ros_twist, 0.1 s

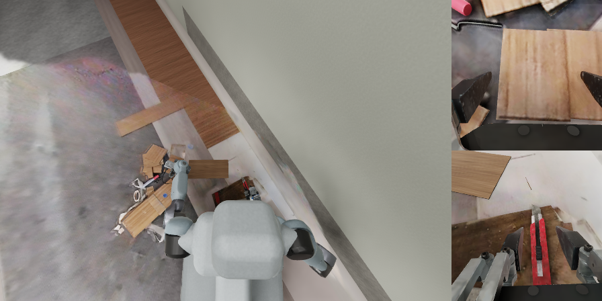R 291 -115 85, 68 23 -70, 32 -95 1, 41. L 439 478 20, 19 47 -86, 96 -29 5, 100. Camera 67 48 1481, 34 0 -94, 1 -100 0

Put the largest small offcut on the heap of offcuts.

right_twist: {linear: {x: 0.000, y: 0.000, z: 0.000}, angular: {x: 0.00, y: 0.00, z: 0.00}}
right_gripper: {position: 0.041}
left_twist: {linear: {x: -0.009, y: -0.002, z: -0.034}, angular: {x: 0.00, y: 0.00, z: 0.00}}
left_gripper: {position: 0.101}
